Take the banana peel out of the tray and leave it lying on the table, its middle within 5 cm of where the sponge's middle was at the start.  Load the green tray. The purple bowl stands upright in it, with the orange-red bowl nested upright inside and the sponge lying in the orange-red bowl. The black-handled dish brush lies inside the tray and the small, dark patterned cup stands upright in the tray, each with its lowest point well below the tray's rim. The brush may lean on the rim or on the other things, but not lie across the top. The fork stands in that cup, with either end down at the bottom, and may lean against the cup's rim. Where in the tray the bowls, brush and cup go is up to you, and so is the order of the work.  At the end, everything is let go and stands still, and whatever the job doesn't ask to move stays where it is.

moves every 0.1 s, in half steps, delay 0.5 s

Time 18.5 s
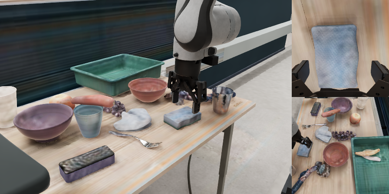C523 R531592438499600500557500418085e576439385

hold
R500496500
R501494499
R503496497
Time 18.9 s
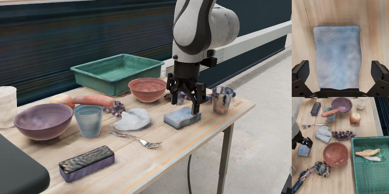C523 R531594438500600500559501419085e574440387

R503496497
R503496497
R503496497
R503496497
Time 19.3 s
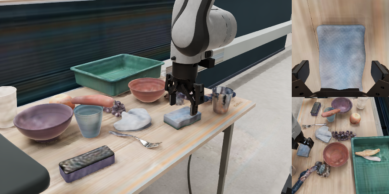C523 R530594439500600501560500420085e573441388

R503496497
R503506497
R503514497
R503520497
R503526497
R504530496
R504534496
R501534496
R501534496
R500528497
R499520499
R497516497
